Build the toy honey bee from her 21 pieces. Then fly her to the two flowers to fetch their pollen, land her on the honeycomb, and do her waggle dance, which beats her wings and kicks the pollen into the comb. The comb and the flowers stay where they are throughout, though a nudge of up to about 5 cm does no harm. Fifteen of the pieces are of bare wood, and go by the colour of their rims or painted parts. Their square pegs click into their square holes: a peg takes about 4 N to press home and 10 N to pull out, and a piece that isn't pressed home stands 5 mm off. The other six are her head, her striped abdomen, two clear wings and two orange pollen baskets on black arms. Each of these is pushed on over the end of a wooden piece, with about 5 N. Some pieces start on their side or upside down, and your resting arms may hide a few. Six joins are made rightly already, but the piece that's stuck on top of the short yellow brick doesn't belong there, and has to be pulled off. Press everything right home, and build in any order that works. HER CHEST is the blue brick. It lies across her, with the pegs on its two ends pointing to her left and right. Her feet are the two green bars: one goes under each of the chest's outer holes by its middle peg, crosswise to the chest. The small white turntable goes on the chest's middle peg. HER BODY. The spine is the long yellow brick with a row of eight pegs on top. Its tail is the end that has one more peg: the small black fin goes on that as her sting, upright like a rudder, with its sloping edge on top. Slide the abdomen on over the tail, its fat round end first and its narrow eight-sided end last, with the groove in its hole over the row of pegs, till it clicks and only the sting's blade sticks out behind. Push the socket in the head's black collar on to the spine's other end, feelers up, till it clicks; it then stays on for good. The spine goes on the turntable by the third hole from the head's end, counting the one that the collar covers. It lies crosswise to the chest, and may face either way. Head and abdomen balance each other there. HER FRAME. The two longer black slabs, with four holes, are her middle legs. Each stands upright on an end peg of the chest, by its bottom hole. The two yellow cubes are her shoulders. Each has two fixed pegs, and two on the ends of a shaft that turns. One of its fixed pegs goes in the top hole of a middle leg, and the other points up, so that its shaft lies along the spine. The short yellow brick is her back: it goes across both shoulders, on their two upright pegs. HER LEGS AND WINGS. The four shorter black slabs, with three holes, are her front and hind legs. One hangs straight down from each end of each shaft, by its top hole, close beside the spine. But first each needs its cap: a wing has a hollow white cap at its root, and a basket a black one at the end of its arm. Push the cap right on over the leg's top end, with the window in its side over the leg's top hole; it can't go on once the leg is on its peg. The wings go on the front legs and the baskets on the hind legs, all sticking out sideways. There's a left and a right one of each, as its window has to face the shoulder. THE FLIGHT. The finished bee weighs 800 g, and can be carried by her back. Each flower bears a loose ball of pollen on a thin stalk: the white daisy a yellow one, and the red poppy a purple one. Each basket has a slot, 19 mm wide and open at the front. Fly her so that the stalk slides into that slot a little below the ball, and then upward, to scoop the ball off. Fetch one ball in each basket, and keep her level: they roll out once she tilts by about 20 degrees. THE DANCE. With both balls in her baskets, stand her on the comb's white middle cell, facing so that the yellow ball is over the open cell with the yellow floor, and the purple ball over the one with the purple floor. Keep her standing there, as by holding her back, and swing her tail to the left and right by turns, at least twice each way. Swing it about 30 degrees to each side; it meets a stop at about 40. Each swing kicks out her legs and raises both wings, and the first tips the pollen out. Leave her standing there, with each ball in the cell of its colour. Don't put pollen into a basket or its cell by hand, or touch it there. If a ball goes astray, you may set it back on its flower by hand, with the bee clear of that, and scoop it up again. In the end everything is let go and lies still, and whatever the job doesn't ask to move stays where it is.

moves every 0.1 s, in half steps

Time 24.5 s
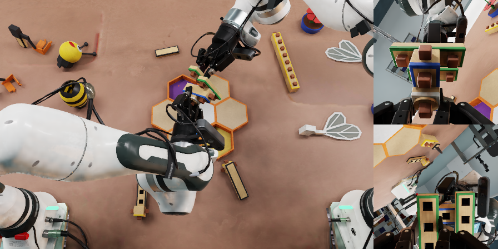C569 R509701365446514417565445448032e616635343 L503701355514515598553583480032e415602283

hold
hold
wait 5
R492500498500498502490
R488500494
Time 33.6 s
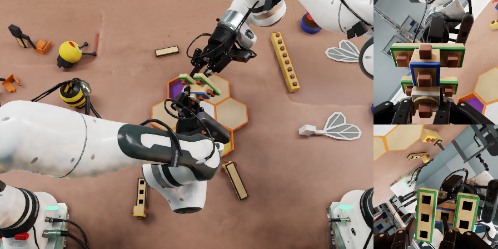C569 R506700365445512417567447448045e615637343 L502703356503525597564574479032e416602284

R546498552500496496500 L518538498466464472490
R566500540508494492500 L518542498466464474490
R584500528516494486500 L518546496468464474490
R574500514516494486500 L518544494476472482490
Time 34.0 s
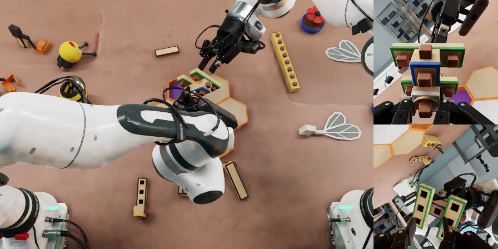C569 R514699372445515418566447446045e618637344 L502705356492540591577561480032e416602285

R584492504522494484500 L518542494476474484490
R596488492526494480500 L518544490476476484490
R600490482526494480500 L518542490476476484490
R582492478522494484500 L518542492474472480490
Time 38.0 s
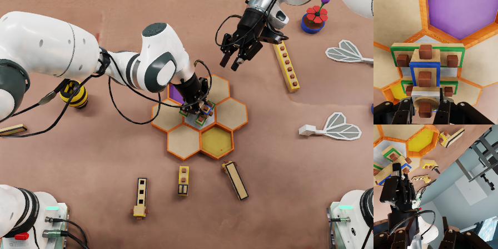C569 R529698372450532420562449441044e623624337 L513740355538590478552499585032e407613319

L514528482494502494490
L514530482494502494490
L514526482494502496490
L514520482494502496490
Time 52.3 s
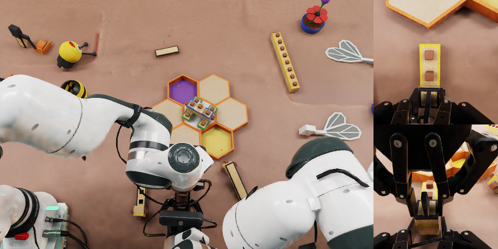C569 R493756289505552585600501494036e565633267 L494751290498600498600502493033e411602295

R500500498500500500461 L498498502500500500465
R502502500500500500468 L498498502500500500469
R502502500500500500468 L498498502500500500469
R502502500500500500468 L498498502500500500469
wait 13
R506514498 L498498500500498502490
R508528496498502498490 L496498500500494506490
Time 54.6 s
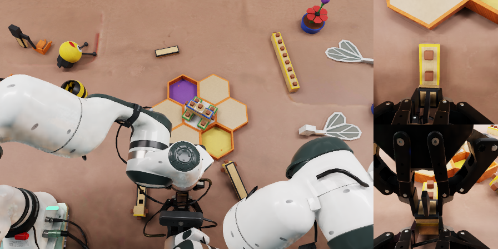C569 R493756290503551586600501495032e565633267 L494750290498600497600502494031e411602295

R516564494494502496490e486528490 L506476502508506494490
R516562494494504496490e488528488 L508474504512504498490
R516562494494504496490 L508470504508500502490
R516564494492504496490 L510468504506496504490
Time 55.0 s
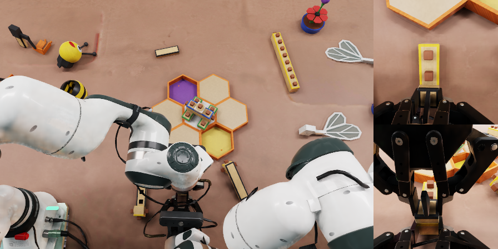C569 R493756290503551586600501496032e565633267 L494750290498600498600501494031e411602294

R516564494492504496490 L510468504502496500490
R518564494492504496490 L512468502500498496490
R516562494492504498490 L512478502502504492490
R516562494492504498490 L508490500504508490490
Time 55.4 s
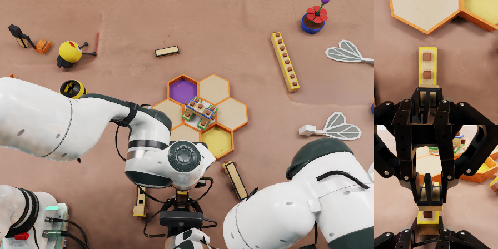C569 R493756290503551586600501496032e565633267 L495745291499600500600501495031e409600292

R516562494492504498490e490524478 L502502494504506496490
R516562494492504498490e490524476 L502508490506504500490
R516562494492504498490 L504508488500500504490
R516562494490506498490 L506508490496494506490
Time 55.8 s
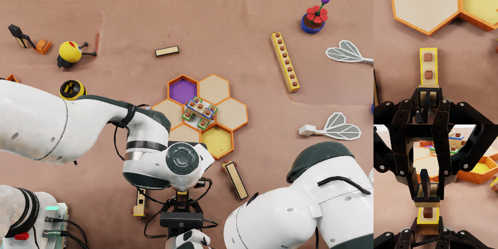C569 R493756290502549587600501497032e566633265 L494744291500600502600501493031e407599291

R516564494488506496490 L510506492494494500490
R516564494488506496490 L516504492492496494490
R516564494488506496490 L516502492496502492490
R516564494488506496490 L518502494500508490490
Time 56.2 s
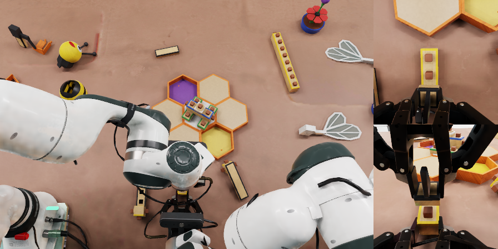C569 R493756290502549587600501497032e566633265 L494744292499600502600501494031e407599290

R516564494488506496490 L512504492496504496490
R516564494488506496490e492520478 L508506490490500504490
R516564494488506496490e492520478 L506510490490498504490
R516562494488506496490 L508510490490500504490
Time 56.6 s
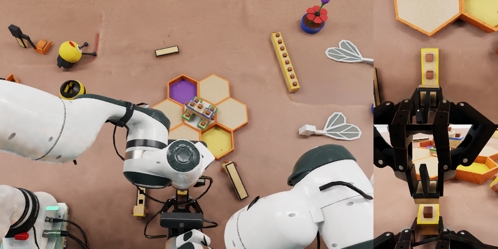C569 R493756290502549587600502497032e566633263 L494743292499600501600501494031e407599290

R516564494486506496490 L514508490492500502490
R516564494486506496490 L514510488492502500490
R516564494486506496490 L516510486492502500490
R516564494486506496490 L516510486492502500490
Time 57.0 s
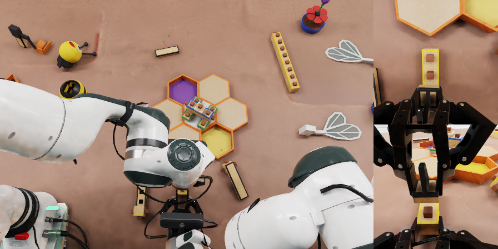C569 R493756290502549587600502497032e566633263 L494743292498600500600502494031e407599290

R516564494486506496490 L514510488494500500490
R516564494486506496490 L512512492
R516564494486506496490 L510512494
R516564494486506496490 L506512496
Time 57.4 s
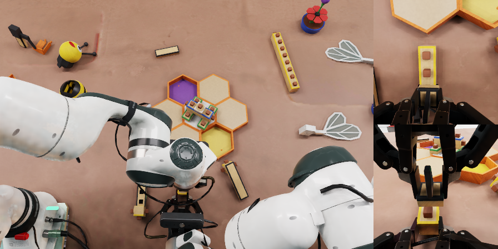C569 R493756290502549587600502497032e566633263 L495743291498600498600502494031e408599292

R516564494486506496490 L504506498
R516564494486506496490
R516564494486506496490
R516564494486506496490 L498496502
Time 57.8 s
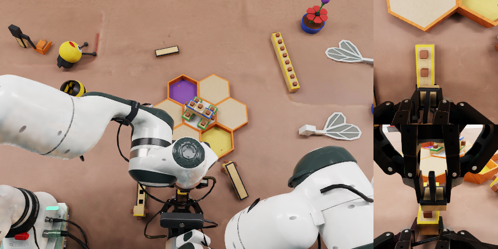C569 R493756290502549587600502497032e566633263 L496744290498600497600502494031e409600293

R516564494486506496490 L498496502
R516564494486506496490 L496496502
R516564494486506496490 L496496504
R516562494486506496490 L496496504
R516562494486506496490 L496496504
R516564494486506496490 L496496504
R516562494486506496490 L496496504
R516562494486506496490 L496496504
R516562494486506496490 L496496502
R516562494486506496490 L496498502
R516562494486506496490 L494500500
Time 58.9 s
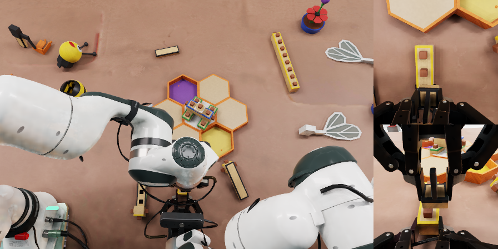C569 R493756290502549587600502497032e566633263 L497744291498600497600501494031e409600293

R516562494486506496490 L494502500
R516562494486506496490 L494502500
R516562494486506496490 L496502500
R516562494486506496490
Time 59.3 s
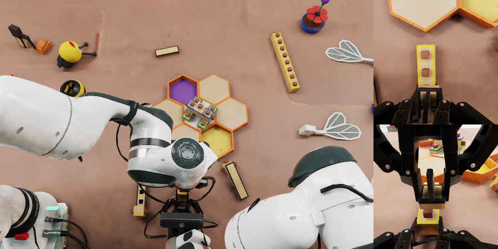C569 R493756290502549587600502497032e566633263 L496744290498600498600502494031e409600292

R516562494486506496490
R516562494486506496490
R516562494486506496490
R516556494488506496490
R514550494490504496490
R512544496490504498490
R510538496492504498490
R508532496494504498490
R506526498494502498490
R506520498
R504514498496502500490e504500472
R502508500498502500490e506498470
R500500500
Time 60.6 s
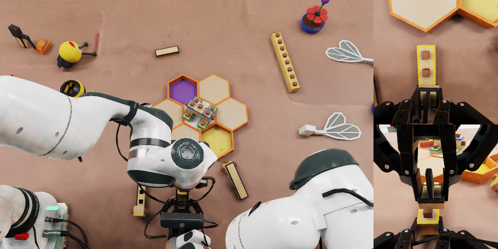C569 R493756290502549587600502497032e566632261 L496744291498600498600502494031e409600292

R500500500500502500514
R500502500498502500513
R500502500498502498513
R498500500498502500508
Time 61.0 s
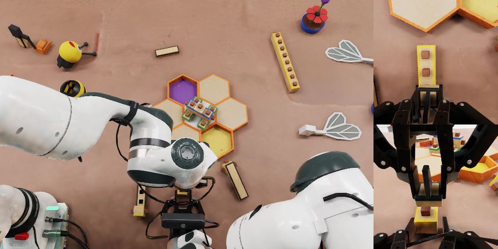C569 R494757290502548587600502497045e566632260 L496744291498600498600502494031e409600292

R494494502
R490492500
R490490500
R490490498
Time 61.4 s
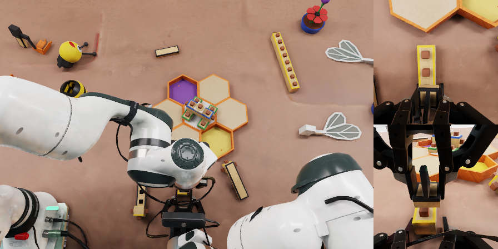C569 R494757290502549587600502496045e567632259 L496744290498600498600502494031e409600292

R490492498
R492494498
R494498500
R496492486 L480488518
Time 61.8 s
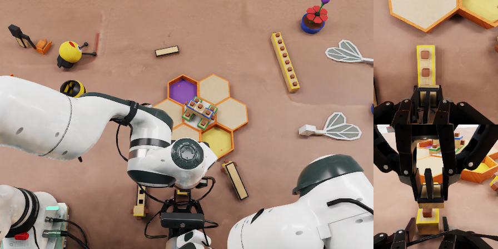C569 R493756289502549587600503496045e567632258 L496744291498600498600502494031e408600292

R498484472 L460474536
R500482468 L452470540
R502476462 L438460550
R504470460 L428456552
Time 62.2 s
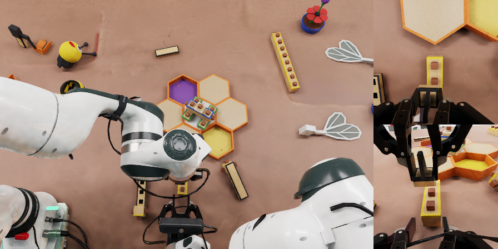C569 R492754285501550587600503497045e568631256 L491741297499600499600501495031e404597290

R506472466 L432460542
R514470474 L428458542
R520466484500500496500e518474490 L424458542
R524470494e520472494 L434462534496504502490
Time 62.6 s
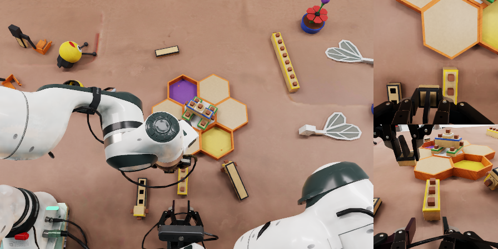C569 R492751280501550586600503497045e569630255 L484736304499600500600501495031e396594285

R540466522498500496500 L450474520
R558464546496498496500 L468484506
R568468560494496496500 L482494494494504502490
R578470572492496498525 L488500490492504502490
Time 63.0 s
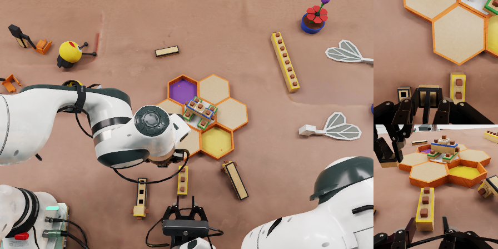C569 R497747284502551586600502496045e573623256 L479732308499600502600501495031e392592280

R582470576490494498525 L490500490492504502490
R584470580490492498524 L492500490492502502490
R562476560494492500512 L494500494494502502490
R560476560494490500500 L496498496
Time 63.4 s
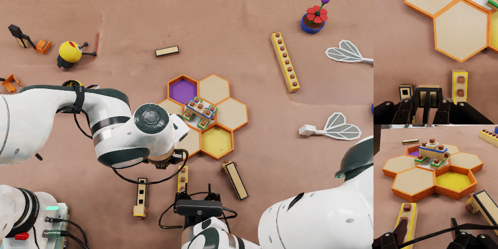C569 R507743294504556583600501495070e580614262 L478733307498600499600502494031e392592280

R560478562494488500500
R566478570492488500500
R554482556494490500500
R556478560494490500500
